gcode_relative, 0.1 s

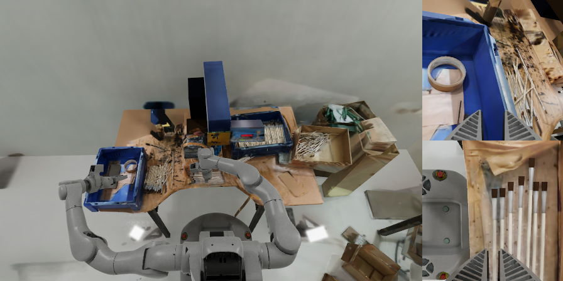R 524 57 29, 1 0 -100, 100 0 1, 11. L 488 544 179, 53 -43 -73, -22 -90 38, 25. Camera -131 34 1445, 56 -1 -83, -2 -100 0

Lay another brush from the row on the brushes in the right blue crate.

T1 G91 G1 X0.0 Y0.0 Z0.0 A0.0 B0.0 C0.0 S10.9
T2 G91 G1 X0.0 Y0.0 Z0.0 A0.0 B0.0 C0.0 S25.9
